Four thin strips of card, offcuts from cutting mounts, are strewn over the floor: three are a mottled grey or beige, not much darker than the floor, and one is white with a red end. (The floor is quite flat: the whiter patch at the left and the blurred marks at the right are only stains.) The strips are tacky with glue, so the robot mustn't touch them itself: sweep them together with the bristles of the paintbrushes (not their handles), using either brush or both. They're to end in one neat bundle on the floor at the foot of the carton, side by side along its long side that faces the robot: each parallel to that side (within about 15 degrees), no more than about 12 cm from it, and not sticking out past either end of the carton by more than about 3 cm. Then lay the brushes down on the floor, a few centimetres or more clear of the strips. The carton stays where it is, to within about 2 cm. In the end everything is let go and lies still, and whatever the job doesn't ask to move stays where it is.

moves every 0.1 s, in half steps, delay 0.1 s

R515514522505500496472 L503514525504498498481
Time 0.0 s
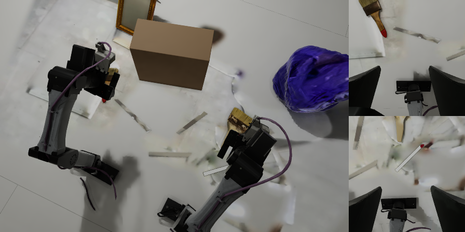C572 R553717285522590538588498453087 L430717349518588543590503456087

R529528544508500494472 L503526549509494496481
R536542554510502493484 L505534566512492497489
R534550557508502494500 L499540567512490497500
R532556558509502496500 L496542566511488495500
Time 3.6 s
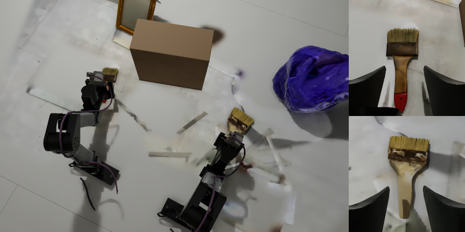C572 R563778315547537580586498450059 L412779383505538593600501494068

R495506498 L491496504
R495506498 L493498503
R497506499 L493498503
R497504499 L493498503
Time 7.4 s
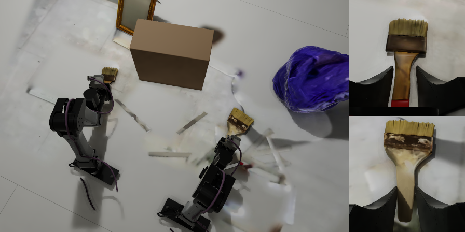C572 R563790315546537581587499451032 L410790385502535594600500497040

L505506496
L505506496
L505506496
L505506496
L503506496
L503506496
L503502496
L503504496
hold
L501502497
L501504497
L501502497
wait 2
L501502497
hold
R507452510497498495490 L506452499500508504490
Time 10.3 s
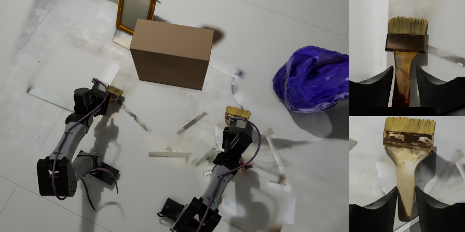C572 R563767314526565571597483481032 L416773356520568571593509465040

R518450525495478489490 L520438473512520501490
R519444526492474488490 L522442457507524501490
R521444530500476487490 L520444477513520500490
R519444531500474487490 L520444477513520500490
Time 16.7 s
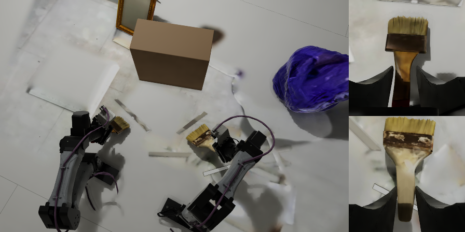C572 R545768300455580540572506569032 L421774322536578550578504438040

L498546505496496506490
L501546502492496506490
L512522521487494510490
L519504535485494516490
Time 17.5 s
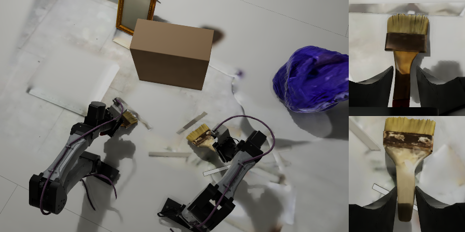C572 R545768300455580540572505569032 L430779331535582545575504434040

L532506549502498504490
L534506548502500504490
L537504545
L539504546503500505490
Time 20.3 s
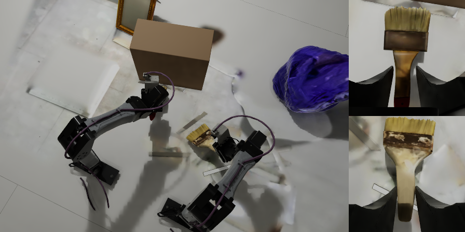C572 R545768300455580540572505569032 L473772355505579561600495497040

L388504506514480511490
L387504505514480511490
L389506504514480511490
L386508507515478513490
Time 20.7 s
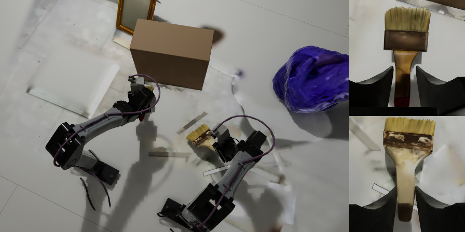C572 R545768300455580540572505569032 L458773355500576565600495506040

L385510506513476514490
L385510506513476514490
L387508509513476514490
L385506514514474516490
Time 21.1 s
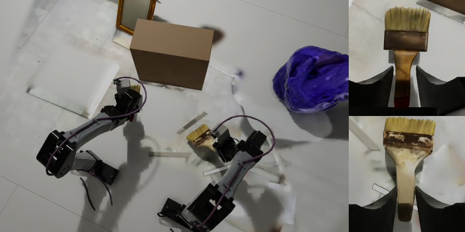C572 R545768300455580540572505569032 L444775355493572569598494516040

L388506515512474516490
L391504514511476519490
L400502512510478517490
L412502511508480516490
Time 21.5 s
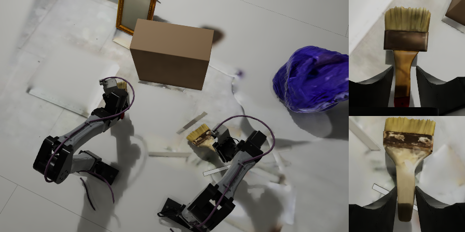C572 R545768300455580540572505569032 L431775359484567572596493528040

L423502505506482517490
L433504503503486516490
L447504496502488514490
L459510493500492513490
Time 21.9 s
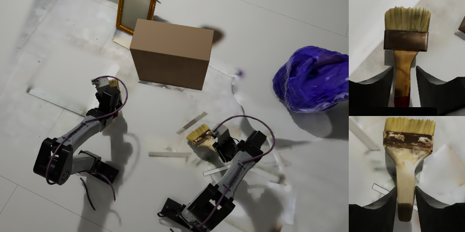C572 R545768300455580540572505569032 L423775361477564573594494534040

L467516491499494512490
L469522490497494512490
L470526488495494513490
L470530488493494512490
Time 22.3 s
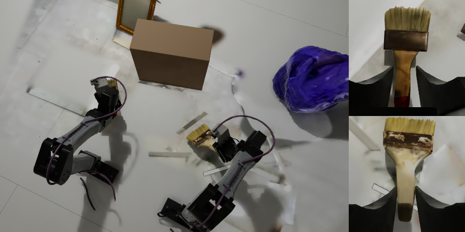C572 R545768300455580540572505569032 L422776362477563574594494534040

L470534488491492513490
L470534488493492512490
L472526487494494512490
L472520487494494512490
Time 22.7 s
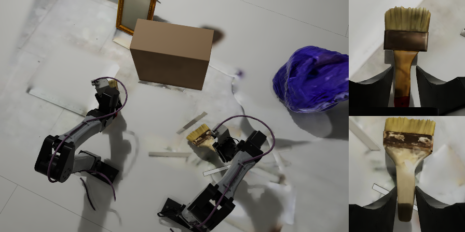C572 R545768300455580540572505569032 L422778362476564573594496534040

L473518489494494512490
L473516489494494512490
L473516489494494512490
L473516489494494512490
L473516489494494512490
L473516490494494512490
L475514490496494511490
L481510493497494508490
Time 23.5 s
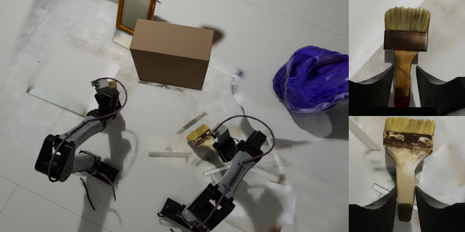C572 R545768300455580540572505569032 L420780361475564572594498535040

L484506494499496507490
L487506495498496505490
L487504495498496505490
L489504496498496505490
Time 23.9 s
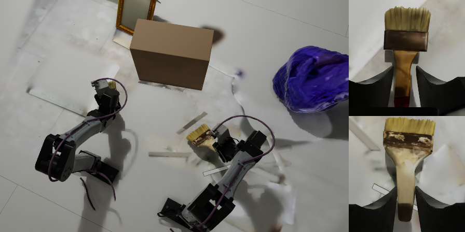C572 R545768300455580540572505569031 L420780361473564572593499535040

L489504496498496505490
L489504496
L489504496
L489504496
L492504497
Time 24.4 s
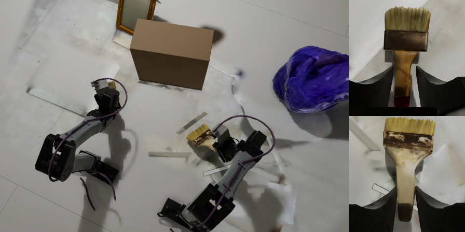C572 R545768300455580540572505569031 L419780361473564572593500536040

L492504497
L492504497
L492502497
L492502497
L494502496
L492502497
L492502497
L494502496
L492502497
R501518502496498497490 L493496499503502501490
R503536501493498494490 L495488498508504498490
R497542504488500494490 L494520496504504500490
R483544501485500496490 L497546495498504501490
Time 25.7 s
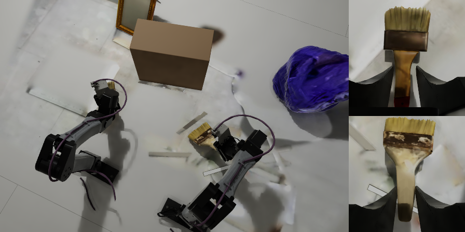C572 R547769302457580541572502569031 L418781360472563573593500536040

R479536492487500500490 L497548493495504503490
R478520510486500493490 L496544486490504502490
R479504534484500485490 L499526494
R465502552484500485490 L502516499
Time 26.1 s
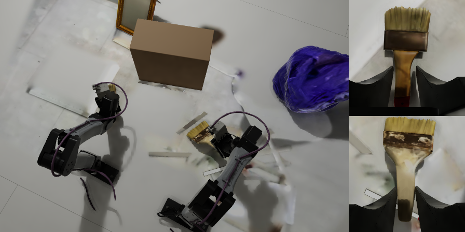C572 R544771306459582539571502570032 L418787360472563572594501535040

R463502557487502486490 L500514496
R476506533489506492490 L498508496
R471504532488512493490 L499506498500500500522
R462500536487516491490 L499504498500500500522
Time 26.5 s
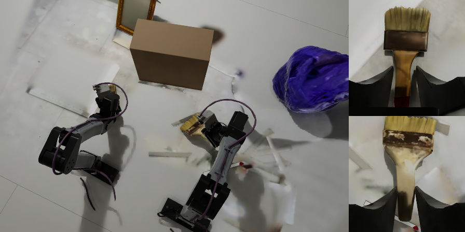C572 R537770315461585536569501572032 L418788360473564572594501535040

R463500533489516490490 L501506497499500498519
R465500525489520492490 L503476501502500499527
R472500520489524492490 L505446506507500497526
R468498522489526492490 L509414520514500493515
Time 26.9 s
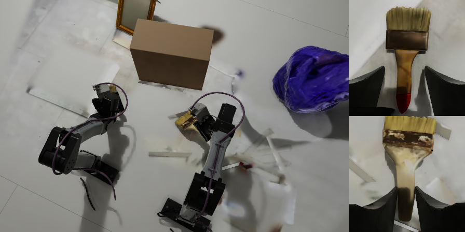C572 R529769321465587535573502568032 L417788358472565571594503535079

R476498516489522492490 L516406534520500491500
R476498514489524492490 L513400527518500491500
R475498516491528491490 L507400510511500495500
R467498520492530493490 L507386506513500494500
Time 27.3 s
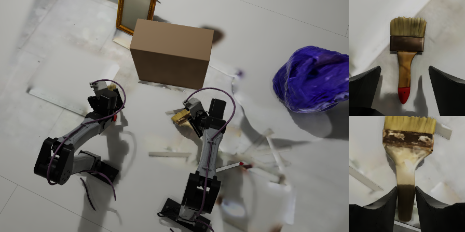C572 R523768325469588535579503561032 L417778359473564572594501535086

R481500511492526493490 L511404515516500492500
R476500514493532494490 L508406507514500493500
R466500521495538494490 L503408492509500496500
R471500518495532494490 L505416497511500495500
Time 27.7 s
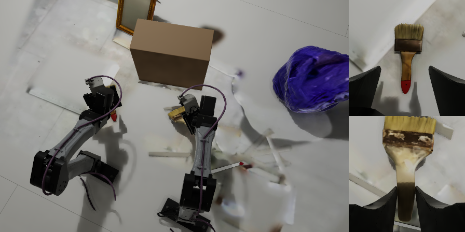C572 R516768328474589537586504552032 L417767357473564572594501535086

R465500519496540495490 L510416506516500492500
R463500524496546495490 L509430500511500495500
R453502531496554495490 L505466496504500498500
R448500536496558497490 L503496496498500501500
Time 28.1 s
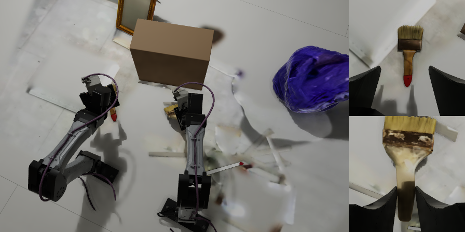C572 R507767331479590539593505537032 L417760355473563573594501534086

R453502540496562497490 L503504496
R457504545497564499490 L503504496
R467506551496562497490 L504500498
R476510556496560497490
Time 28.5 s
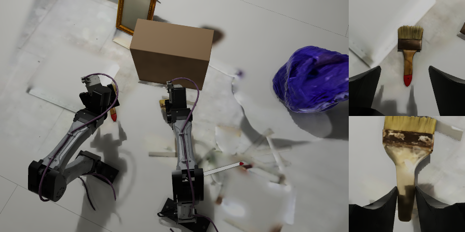C572 R496767338487590542599508513032 L417760355473563573594501534086

R489508552497550495490
R499508545497540493490 L504500498
R508480512507526492490 L504500498
R508456483519516493490
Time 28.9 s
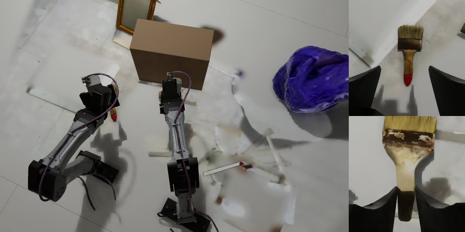C572 R491767346494591542599510493032 L417760355473564572594501534086

R507436463525510493490
R496426440521504492490
R488428433514502493490
R485450430506502493490
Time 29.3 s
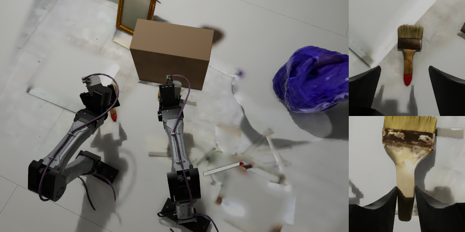C572 R489760341494586550599512491032 L417760355473564572594501534086

R487478420499502494490
R490496414498502492490
R490500408498502492490
R498496435500504491490
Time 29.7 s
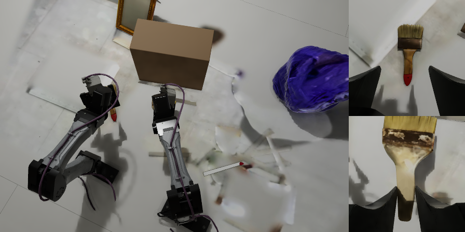C572 R484756328491587549599513494032 L417760355473564572594501534086

R502494435501504493490
R507500426500504491490
R504502410498502492490
R507498435500502491490
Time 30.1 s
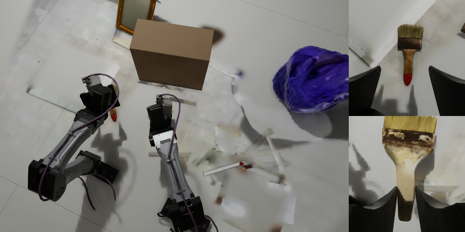C572 R480756317490588547599514496032 L417760355473564572594501534086

R509500436503504492490
R511506426500504491490
R513508410500502491490
R515502438503502492490
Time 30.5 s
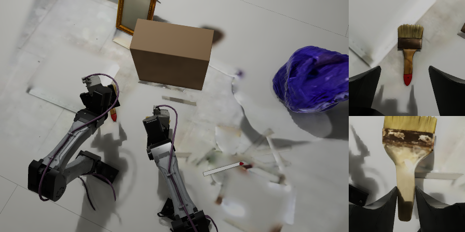C572 R478756305488589545599514498032 L417760355473564572594501534086

R519504438502504490490
R523508427499502489490
R523512409498500490490
R523506441503502492490
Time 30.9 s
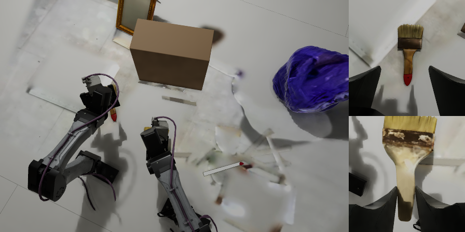C572 R478756293487589543599514501032 L417760355473564572594501534086

R525506442503504492490
R529512431499502489490
R534514413498500490490
R529510444502502490490
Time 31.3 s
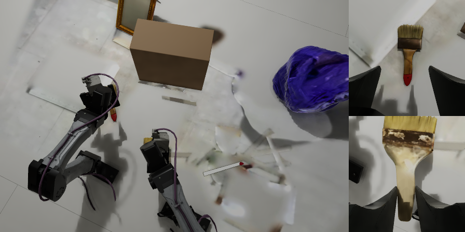C572 R479756281485590541599515503032 L417760355473564572594501534086

R532510447502504490490
R536516436501502488490
R544518420499500489490
R535512448503502492490
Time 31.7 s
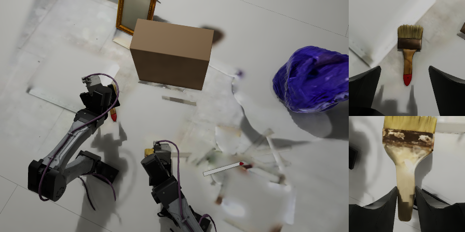C572 R482755270484591538599515506032 L417760355473564572594501534086

R539514455504504489490
R541518452501502488490
R546524447501502488490
R540520459504502489490
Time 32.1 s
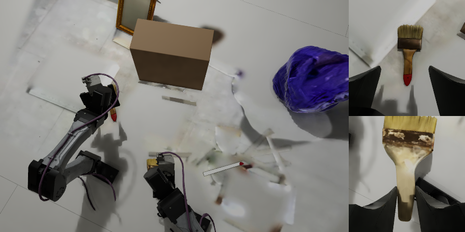C572 R485756260483592536599515508032 L417760355473564572594501534086

R535516470504502489490
R527526487503504488490
R524534500502506486490
R524538504502506486490
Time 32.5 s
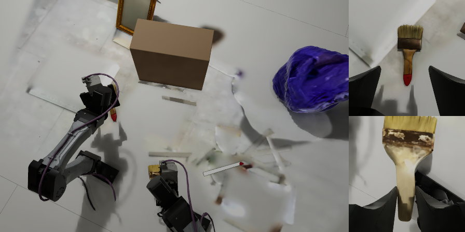C572 R487756254482591536598516509032 L417760355473564572594501534086

R521534508503506488490
R519532508503504488490
R519530508503504488490
R519532507503504488490
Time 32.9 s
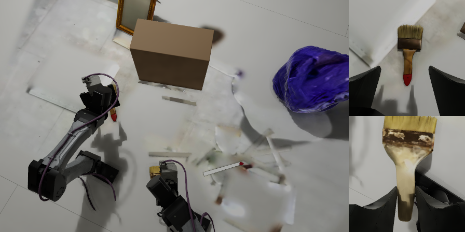C572 R488760254483592535599515509032 L417760355473564572594501534086

R519528507503504488490
R519522507503504488490
R519516508506504488490
R519516508506504488490
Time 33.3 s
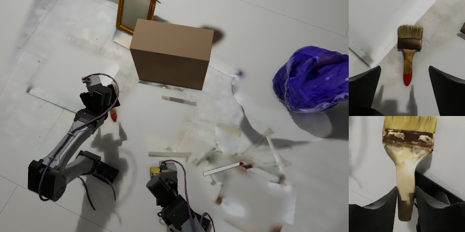C572 R488762254484593534599514509032 L417760355473564572594501534086

R519516508506504488490
R519516508506504488490
R519516508506504488490
R517512508505504491490
R512506506504502494490
R506502504
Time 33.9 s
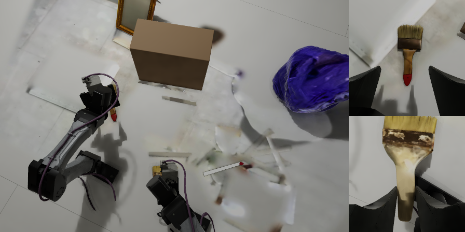C572 R489763254488593535599510507032 L417760355473564572594501534086

R505500502
R504500503
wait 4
R510508511500500500490
R514516520496500502490
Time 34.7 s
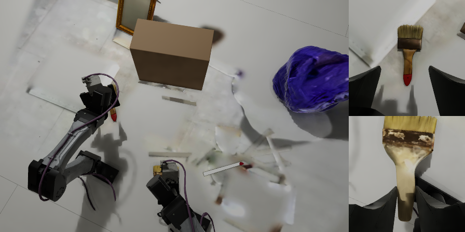C572 R490764255489593536599510507032 L417760355473564572594501534086

R511522519496496502490
R502526513495488503490
R493510528493486503490
R490494545488488503490
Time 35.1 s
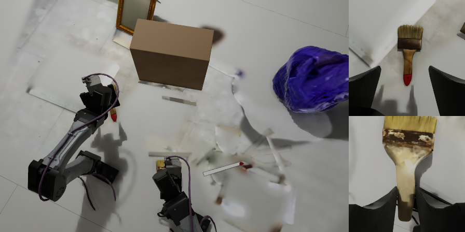C572 R492766260490592538599510504032 L417760355473564572594501534086

R493506550490488502490
R494520549494486501490
R497524550500486500490
R498524552503488501490
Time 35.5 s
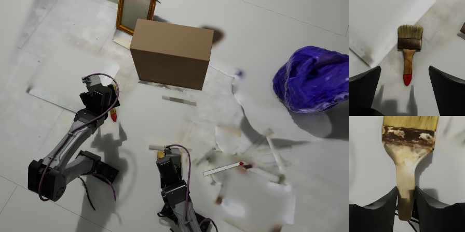C572 R492768270491592537600508505032 L417760355473564572594501534086

R497514559505490502490
R495502564505492502490
R493496550504492503490
R492492557504494503490
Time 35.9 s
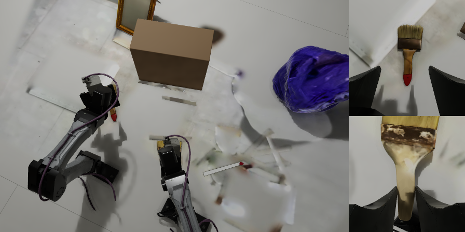C572 R493771281491591540600507507032 L417760355473564572594501534086

R492492568504496503490
R491492579502498504490
R491490579
R490488578500500504490
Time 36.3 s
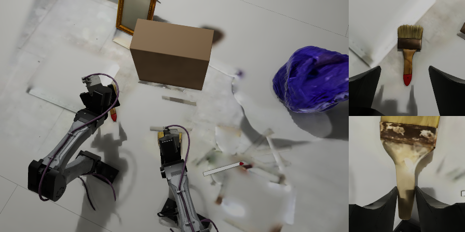C572 R493773292493591540600505507032 L417760355473564572594501534086

R488488578498502505490
R490488582498506505490
R491488584500508504490
R493490583499512503490
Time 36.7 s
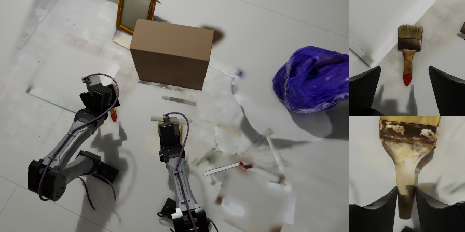C572 R492773304494592538600505504032 L417760355473564572594501534086

R495490582498514501490
R496492586496516502490
R499492587497518504490
R502494590498512505490
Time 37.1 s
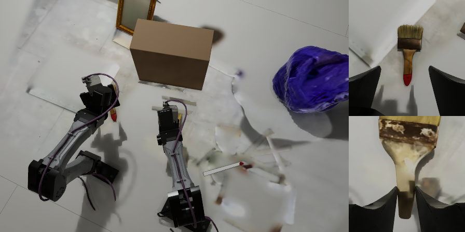C572 R491773317496593537600505499032 L417760355473564572594501534086

R503494587499506507490
R506494583499502507490
R506492579499500507490
R505492566499498507490
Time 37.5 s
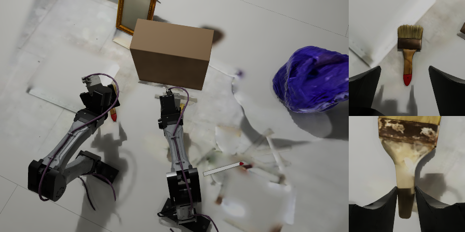C572 R493773331498593536600505493032 L417760355473564572594501534086

R502494556501496506490
R496462515514496502490
R493432490532498498490
R530402488531496494490
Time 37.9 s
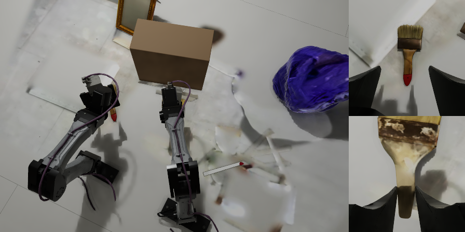C572 R493772336497593537600506492032 L417760355473564572594501534086

R569376483518494491490
R585404488508492489490
R592434494506490488490
R583452488502486490490
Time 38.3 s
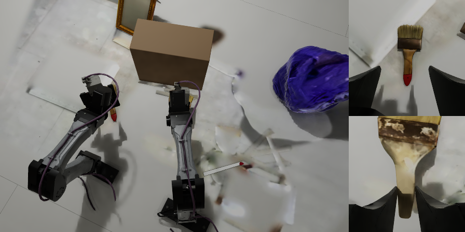C572 R504760332502591542600502493032 L417760355473564572594501534086

R556456491504486494490
R555452490506486495490
R557448484505486496490
R569448476502486495490
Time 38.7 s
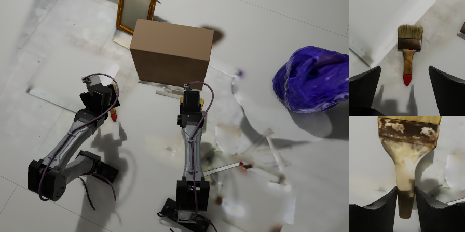C572 R516760327506593537600495496032 L417760355473564572594501534086

R551452487505488497490
R549454486505486497490
R551454478504484498490
R563452470503484496490
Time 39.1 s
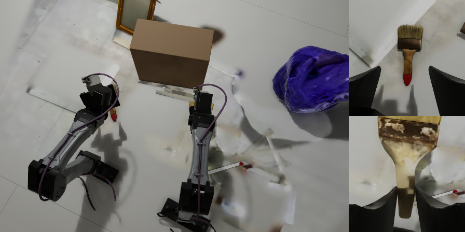C572 R527758322508594533600492499032 L417760355473564572594501534086

R547454482508486498490
R543454479508484498490
R545456470504484500490
R558460459500484500490
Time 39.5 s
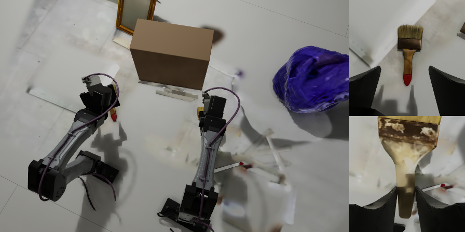C572 R536756316509595529599490502032 L417760355473564572594501534086

R543462475504486500490
R540466472504484500490
R537468461504484503490
R546470447501484502490
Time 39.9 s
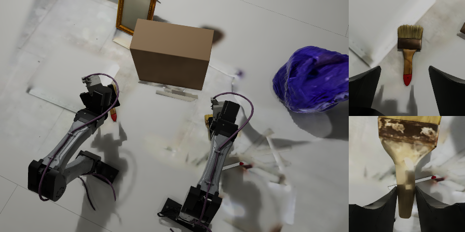C572 R546755309509597524599490506032 L417760355473564572594501534086

R534474460502484504490
R530482455500482504490
R528488447499482507490
R533488438499484507490
